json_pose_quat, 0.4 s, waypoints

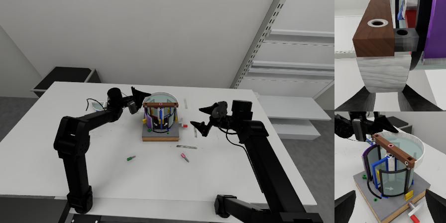R 325 -176 254, 50 78 -38, 84 -55 -1, 87. L 500 69 195, 37 -93 0, 1 0 -100, 26. Camera -59 -33 739, 64 -1 -77, 2 -100 3
{"right": {"position": [0.325, -0.176, 0.254], "rotation": [0.267, -0.731, -0.394, -0.488], "gripper": 0.087}, "left": {"position": [0.500, 0.069, 0.195], "rotation": [0.139, -0.131, 0.695, -0.694], "gripper": 0.026}}

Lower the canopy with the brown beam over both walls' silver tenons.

{"right": {"gripper": 0.088}, "left": {"position": [0.500, 0.069, 0.189], "rotation": [0.140, -0.132, 0.694, -0.694], "gripper": 0.000}}
